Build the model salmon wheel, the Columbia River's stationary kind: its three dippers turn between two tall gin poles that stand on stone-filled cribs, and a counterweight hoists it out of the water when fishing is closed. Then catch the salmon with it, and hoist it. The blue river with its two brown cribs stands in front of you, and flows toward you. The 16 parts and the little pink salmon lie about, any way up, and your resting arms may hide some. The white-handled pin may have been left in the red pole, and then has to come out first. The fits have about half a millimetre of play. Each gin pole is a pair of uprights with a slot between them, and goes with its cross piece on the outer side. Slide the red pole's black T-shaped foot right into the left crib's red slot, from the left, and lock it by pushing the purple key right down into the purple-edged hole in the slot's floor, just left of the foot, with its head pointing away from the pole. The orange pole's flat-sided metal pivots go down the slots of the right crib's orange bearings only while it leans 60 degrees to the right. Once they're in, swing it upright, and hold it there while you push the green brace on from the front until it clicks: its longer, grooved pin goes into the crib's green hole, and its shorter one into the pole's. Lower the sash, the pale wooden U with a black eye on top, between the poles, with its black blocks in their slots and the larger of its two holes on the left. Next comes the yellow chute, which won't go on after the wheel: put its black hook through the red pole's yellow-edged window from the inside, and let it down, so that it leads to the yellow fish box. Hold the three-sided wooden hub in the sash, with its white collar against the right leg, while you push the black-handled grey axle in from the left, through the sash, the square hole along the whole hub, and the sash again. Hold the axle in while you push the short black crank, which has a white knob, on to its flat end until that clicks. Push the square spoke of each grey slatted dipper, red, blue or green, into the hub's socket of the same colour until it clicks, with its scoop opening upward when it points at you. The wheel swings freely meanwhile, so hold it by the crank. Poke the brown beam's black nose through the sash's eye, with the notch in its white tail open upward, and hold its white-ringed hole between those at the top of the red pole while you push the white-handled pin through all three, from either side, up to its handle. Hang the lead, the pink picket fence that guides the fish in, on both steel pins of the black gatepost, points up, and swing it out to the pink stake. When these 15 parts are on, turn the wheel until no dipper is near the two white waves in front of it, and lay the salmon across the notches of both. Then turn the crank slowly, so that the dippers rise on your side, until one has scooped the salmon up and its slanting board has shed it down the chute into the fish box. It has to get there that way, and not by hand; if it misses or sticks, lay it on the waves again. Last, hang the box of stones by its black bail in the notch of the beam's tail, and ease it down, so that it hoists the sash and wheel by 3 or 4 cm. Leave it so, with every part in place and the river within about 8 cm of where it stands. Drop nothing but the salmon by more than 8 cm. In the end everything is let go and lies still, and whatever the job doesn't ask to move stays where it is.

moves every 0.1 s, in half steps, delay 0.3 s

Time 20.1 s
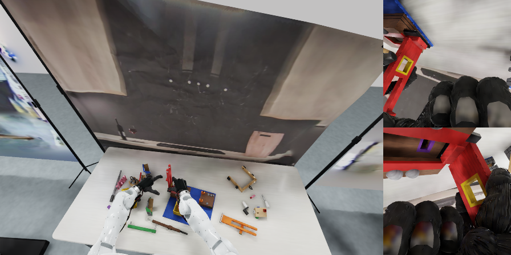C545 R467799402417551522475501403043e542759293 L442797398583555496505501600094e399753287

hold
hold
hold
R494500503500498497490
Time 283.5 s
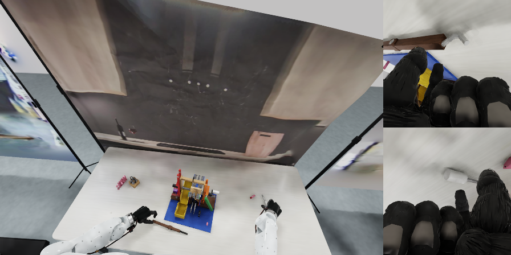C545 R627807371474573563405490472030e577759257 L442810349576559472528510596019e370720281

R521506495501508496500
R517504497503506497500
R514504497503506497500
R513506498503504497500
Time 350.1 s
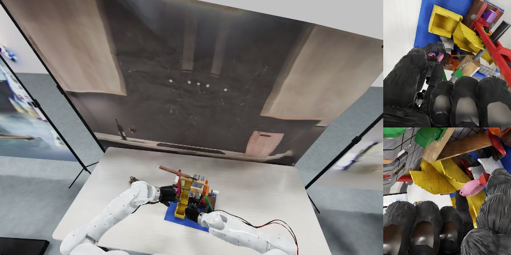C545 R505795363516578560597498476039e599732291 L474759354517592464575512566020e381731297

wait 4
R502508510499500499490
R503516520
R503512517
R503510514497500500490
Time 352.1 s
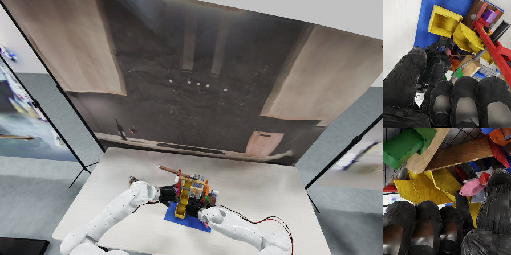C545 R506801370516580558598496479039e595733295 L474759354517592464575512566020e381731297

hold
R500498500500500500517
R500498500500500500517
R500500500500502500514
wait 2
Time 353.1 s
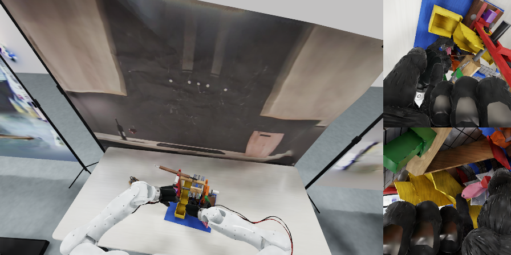C545 R506801371516579559597496478047e595734295 L474759354517592464575512566020e381731297

R510444460496506507500
R534442458492514514500
R557454466489520520500
R564466473488522521500
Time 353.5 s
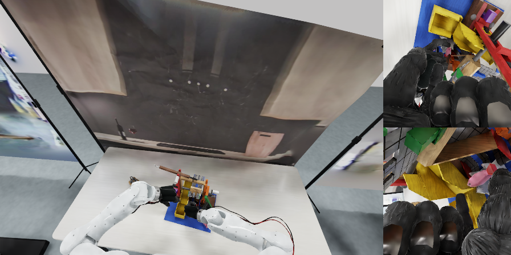C545 R505796366516580558597497477047e598732293 L474759354517592464575512566020e381731297

R552484486493516513500
R549482486492516514500
R558478480488520521500
R549484489493516513500
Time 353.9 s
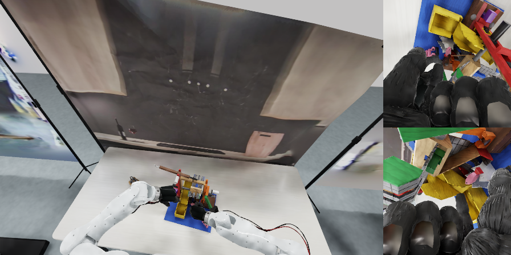C545 R514788360512586550593508465047e606725284 L474759354517592464575512566020e381731297

R548488490490516513500
R552484486486522523500
R566484491486526523500
R563490492485524522500
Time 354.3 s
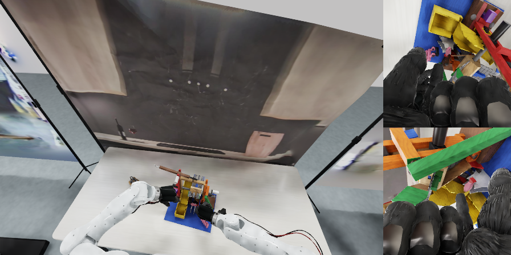C545 R523784357506590542587516453047e611719277 L474759354517592464575512566020e381731297

R558492494486526523500
R555496497486526523500
R550502500486524523500
R550502506486526523500
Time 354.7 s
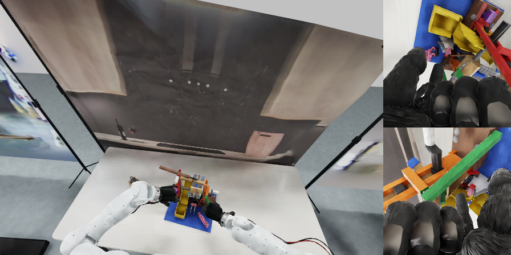C545 R534781355495595532574525437047e614711270 L474759354517592464575512566020e381731297

R547502509485526522500
R544500512485526522500
R539500518486526523500
R534500519486526523500
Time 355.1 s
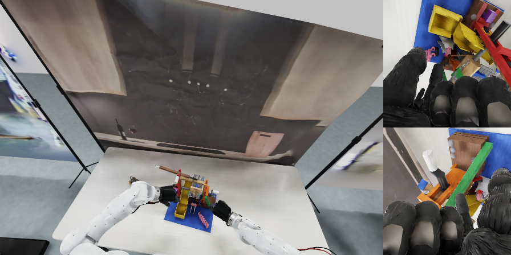C545 R542781355483596523556529422047e616706266 L474759354517592464575512566020e381731297

R529500522486526523500
R527500526486524523500
R520500531488524524500
R515498534488526524500
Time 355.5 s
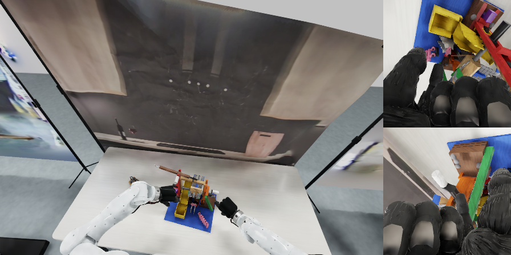C545 R549781358469594517535527410047e616705265 L474759354517592464575512566020e381731297

R511498538488526524500
R509498542486524523500
R505498547486524523500
R500496550488526524500
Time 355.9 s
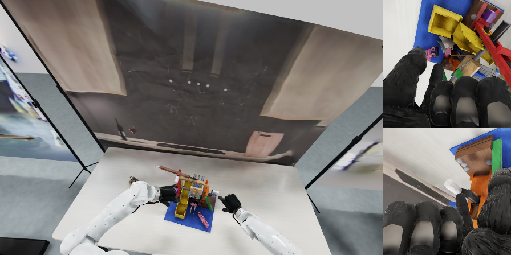C545 R552782364455588514513522403047e616707267 L474759354517592464575512566020e381731297

R498496548489524523500
R497496544491518519500
R498494537493516516500
R500494523497510509500
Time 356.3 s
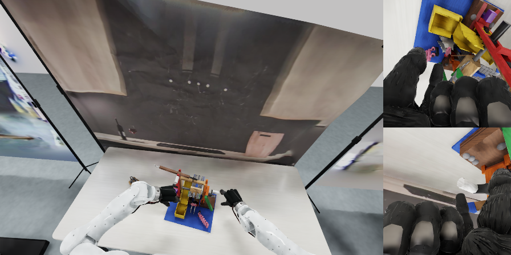C545 R553782372443581514492511401047e614712270 L474759354517592464575512566020e381731297

R500498517497506506500
R502498518496508507500
R500496520496510507500
R500496520496508507500
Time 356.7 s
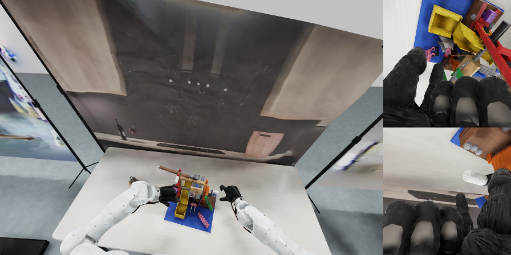C545 R552782378437576515483505402047e613716273 L474759354517592464575512566020e381731297

R499498518496508507500
R500498520496508507500
R500496514499506504500
R503496508
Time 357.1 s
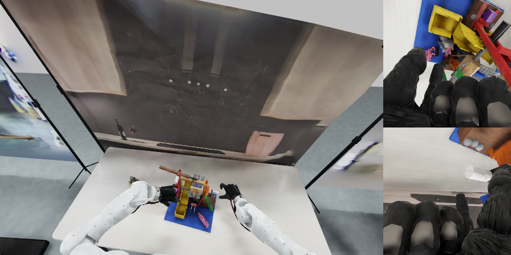C545 R552782381433573516477500403047e612718275 L474759354517592464575512566020e381731297

R502498504
hold
R503498503
R503498503
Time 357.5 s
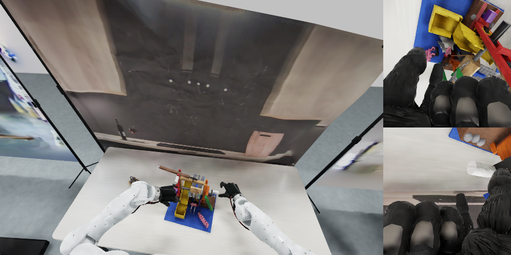C545 R551782383432571517474498403047e611719276 L474759354517592464575512566020e381731297

R503498503
R503498503
R503498503
R503498503
R503498503
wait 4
R489514503500500500485
R479524508501500501485
R477524503500500503493
R482524499
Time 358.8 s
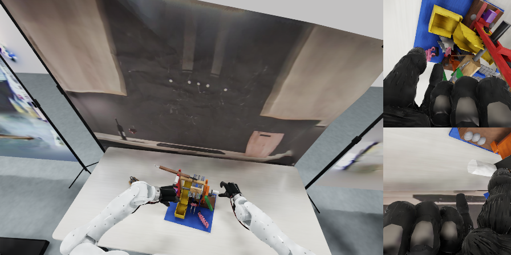C545 R551782383432571518473499404045e611719276 L474759354517592464575512566020e381731297

R483522500
R483520500
R486518500
R490514499
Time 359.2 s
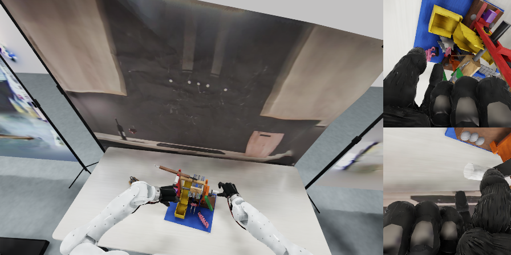C545 R548785385432571519473499404035e609723278 L474759354517592464575512566020e381731297

R489514497
R489514497
R487516499
R491512497
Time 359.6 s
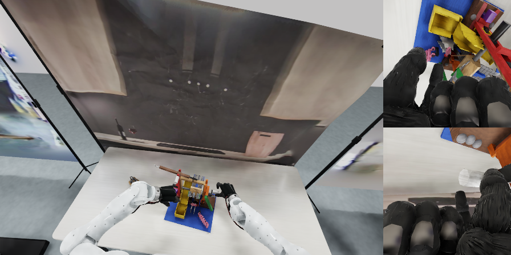C545 R546787386432570519473499404035e608725280 L474759354517592464575512566020e381731297

R497508497
R500506497
R498504496
R496504496
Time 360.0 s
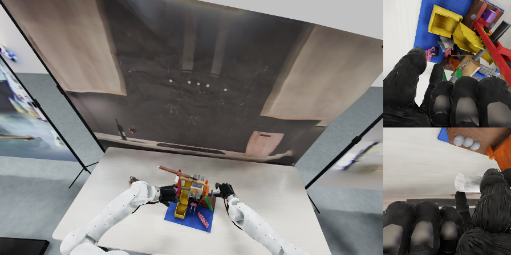C545 R544789386431570519473499404035e607726281 L474759354517592464575512566020e381731297

R496504496
R497504497
R498504496
R498504496
R498504496
R498504496
R498504496
R497504497
R499502499
hold
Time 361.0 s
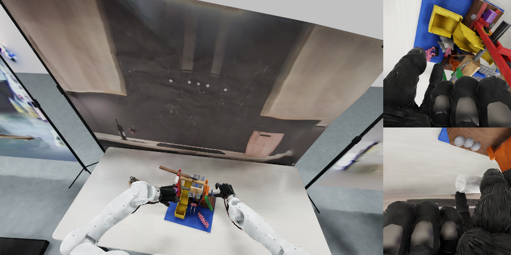C545 R544789386432571518473499404035e607727281 L474759354517592464575512566020e381731297

hold
R499500499500500500467
R499500499500500500467
R499500499500500500490
R500500500500500500490
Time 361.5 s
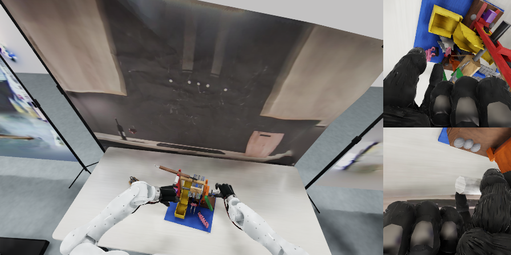C545 R544790385432571518473499404025e607727280 L474759354517592464575512566020e381731297

R500500500500500500490
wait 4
R499504499
R500508497
R498510496
R497512494
R497512494
R497510494
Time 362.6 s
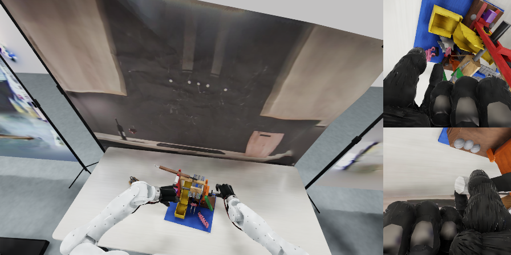C545 R544790385432571519473499404015e607727280 L474759354517592464575512566020e381731297

R498510493
R497510492
R497510492
R497508492
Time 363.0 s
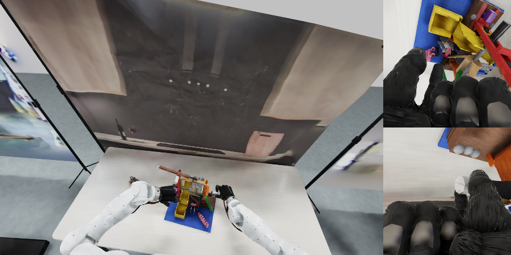C545 R544792384432571519473499404015e606727280 L474759354517592464575512566020e381731297

R497506492
R497506492
R496506490
R497506489
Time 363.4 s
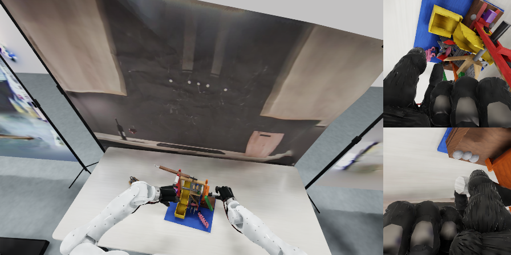C545 R543794383432571519473499404015e606728279 L474759354517592464575512566020e381731297

R497504489
R498504490
R498502490
R500502489
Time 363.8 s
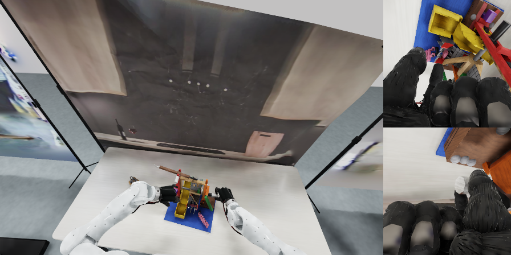C545 R543795381432571519473499404015e606728279 L474759354517592464575512566020e381731297

R498502487
R498500490
R498500490
R498498490
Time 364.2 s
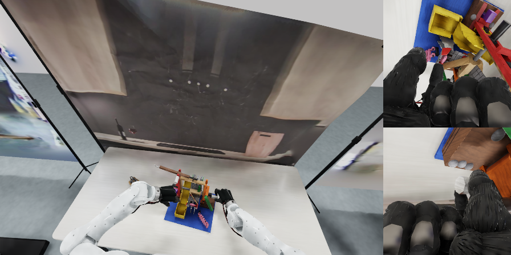C545 R542795379431570518473499404015e607728278 L474759354517592464575512566020e381731297

R498498490
R498498490
R498496490
R498496490
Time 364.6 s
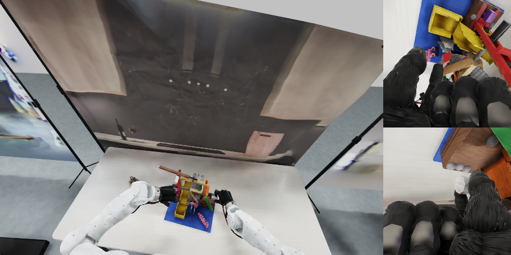C545 R542795377432571518473499404015e607727277 L474759354517592464575512566020e381731297

R498494490
R498494490
R500494492
R500494492
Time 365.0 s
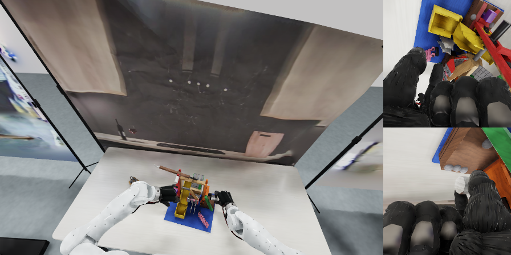C545 R541794376432571518473499404015e608726276 L474759354517592464575512566020e381731297

R501492493
R500492494
R500492494
R500492494
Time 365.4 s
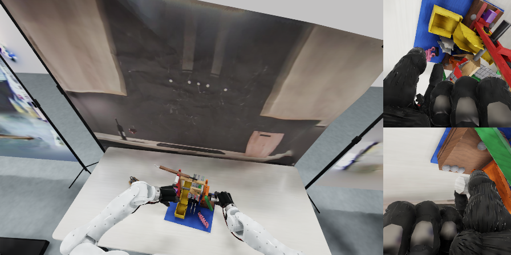C545 R541793374432571518473499404015e609725275 L474759354517592464575512566020e381731297

R501490496
R500490497
R500490497
R500488497
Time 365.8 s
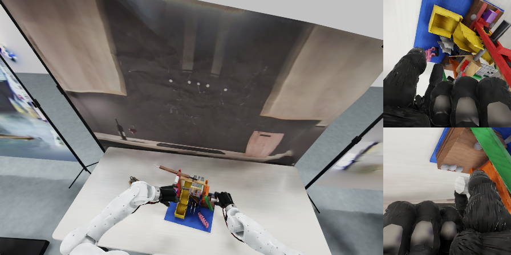C545 R541792373432571518473499404015e609724274 L474759354517592464575512566020e381731297

R501488499
R501488499
R501492501
R501496501
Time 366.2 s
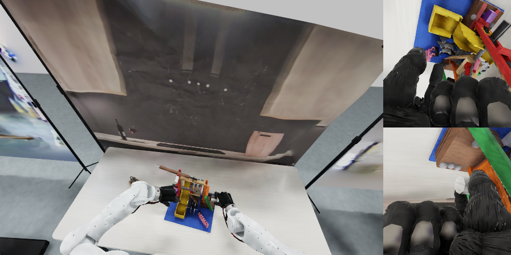C545 R540790372432571518473499404015e610723274 L474759354517592464575512566020e381731297

hold
hold
hold
hold
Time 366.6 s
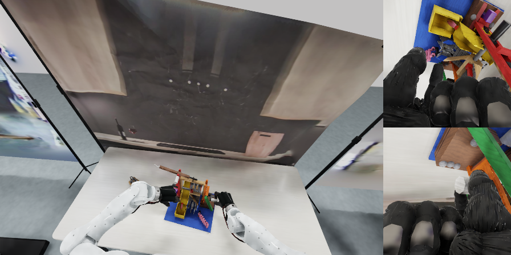C545 R540789372432571518473499404015e610723274 L474759354517592464575512566020e381731297

hold
hold
hold
hold
hold
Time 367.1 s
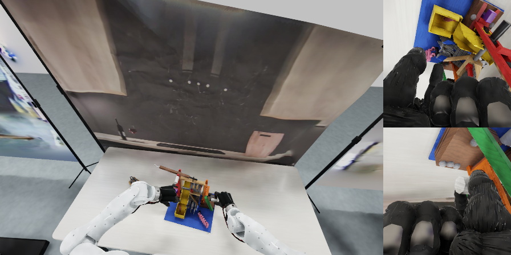C545 R540789372432571518473499404015e610723274 L474759354517592464575512566020e381731297

hold
hold
hold
hold
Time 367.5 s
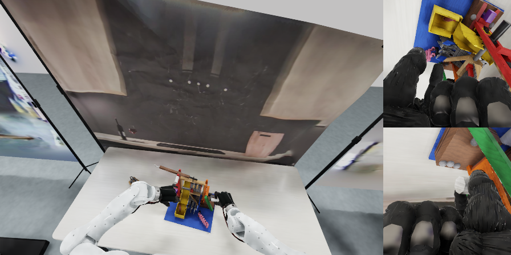C545 R540789372432571518473499404015e610723274 L474759354517592464575512566020e381730297

R500500500500500500524 L478512517509500511540
R500500500500500500524 L457526533519498521540
R500500500500500500514 L462522528517498517527
R514486497 L465524525516498515510
R527472492 L458528532519498521500
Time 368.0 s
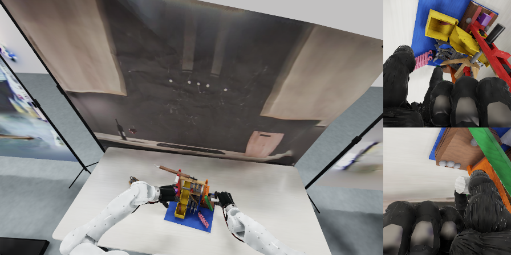C545 R541789372432571518473499404022e610722274 L471761357513594469574512567048e381730297

R525474494 L467524523513498515500
R524474492 L465524525513498515500
R527468490 L454530534519498521500
R524474492 L464526523515498517500
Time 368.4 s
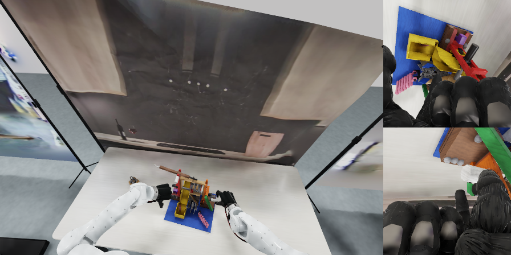C545 R544785371432571519473499404029e612719272 L463765364501598482571512570066e379729295

R524474492 L465528522515498517500
R527470490 L457530533520498519500
R527476492 L465526522513498515500
R525474494 L464528523513498515500
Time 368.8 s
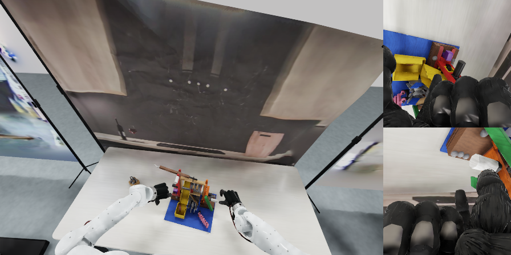C545 R549780370432571519473499404029e614713269 L455770370489599494568512572066e378729294

R528468491 L456530535519498521500
R524472492 L464530523513498515500
R524474492 L465530522513498515500
R527470492 L455532532519496521500
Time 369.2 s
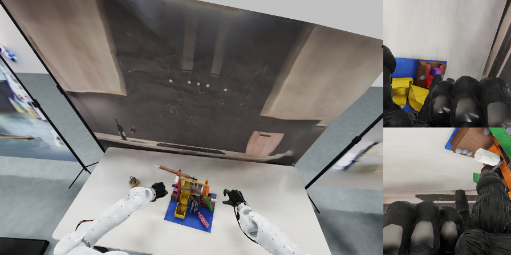C545 R554775368431571518473498404029e616706266 L447774377476597507565511575066e378729292

R527474495 L464528523513498515500
R525472494 L467530523513498515500
R527468490 L456530535520498519500
R524472495 L465530522513498515500
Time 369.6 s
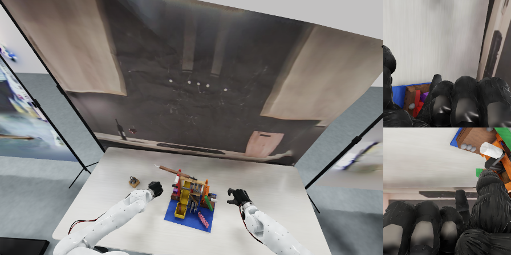C545 R560769367432571518473499404029e617699262 L438779383463591518563509577066e377729291

R510488498 L467532521513498515500
L460532533520498519500
L467532523513498515500
L467532523513496515500
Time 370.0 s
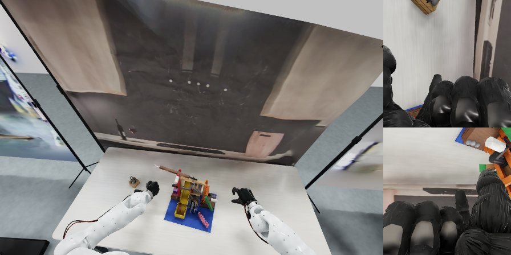C545 R565764366432571519473499404029e617693259 L431783390453583529560507579066e378730291

L458532535519496518500
L464534526513498515500
L462534525512498514500
L457534533514498514500
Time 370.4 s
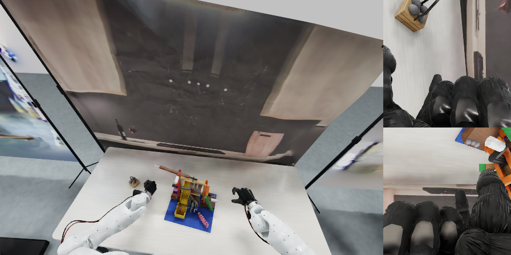C545 R565764366432571519473499404029e617693259 L422788396442572538558504581066e379732291

L454538534512498514500
L471526522506498508500
L478520517
L479520519501500501500
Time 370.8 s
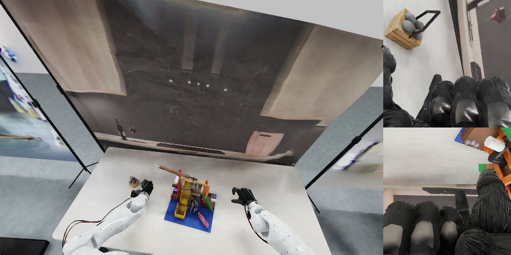C545 R564764366432571518473499404029e617693259 L414795403434561544557501582066e382735293

L475520518
L482518513
L486512512
L490510510
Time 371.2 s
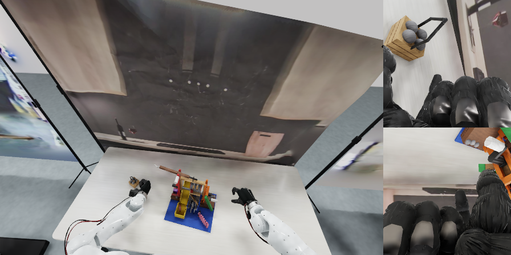C545 R564764366432571518473499404029e617693259 L408799406432558545556501583066e384737294

L492508509
L493510507501502501500
L493510507
L493510507
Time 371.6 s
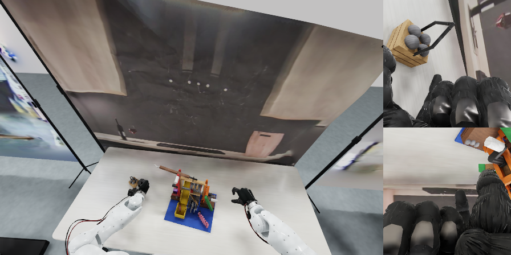C545 R564764366432571518473499404029e617693259 L405801408432558545556501583066e385737295

L497504506
hold
hold
hold
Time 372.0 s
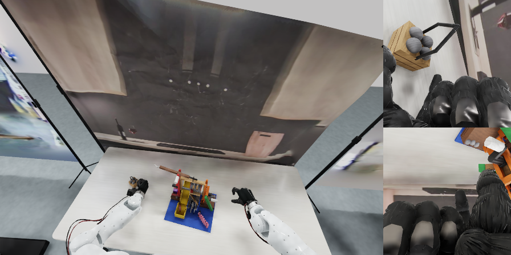C545 R564764366432571518473499404029e617693259 L403803410432557545556501583066e386738296

hold
hold
hold
L487510510
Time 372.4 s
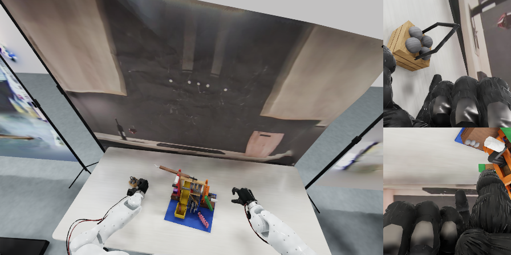C545 R564764366432571518473499404029e617693259 L404803410432557546556501583066e386738296

L478520517
L476518516
L480514512
L485512510
L486512509
L490510507
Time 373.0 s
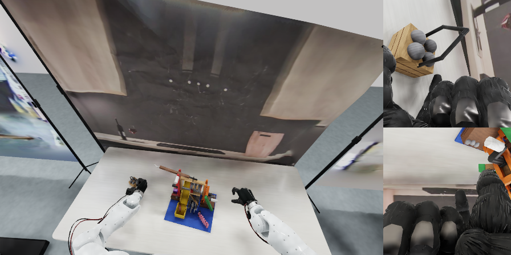C545 R564764366432571518473499404030e617693259 L400806413432557546557501582066e388739298

L492506506
L490506504
L489508506
L492508506
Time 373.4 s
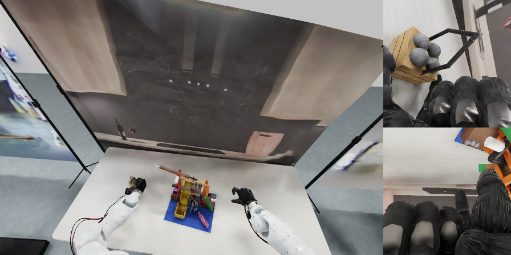C545 R564764366432571518473499404030e617693259 L398808414432557546556501583066e390739299

L496504504
hold
hold
hold
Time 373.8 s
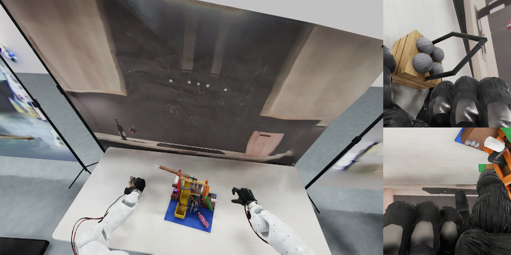C545 R564764366432571518473499404030e617693259 L396810415432557546556501583066e390740300

L500500500500500500460
L500500500500500500460
L500500500500500500460
L499500499500500500460
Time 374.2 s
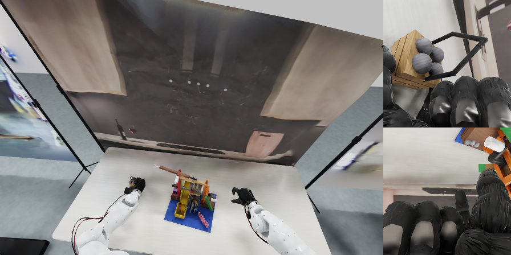C545 R564764366432571518473499404030e617693259 L396810415432557546556501583058e391740300

L499500499500500500460
L500492500
L500484500
L499466501
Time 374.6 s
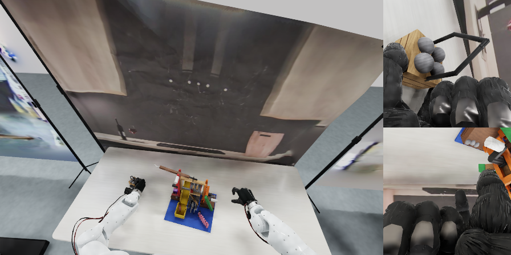C545 R564764366432571518473499404030e617693259 L396810415432557546556501583051e390740300

L496452502
L497438503
L497434503
L499454504
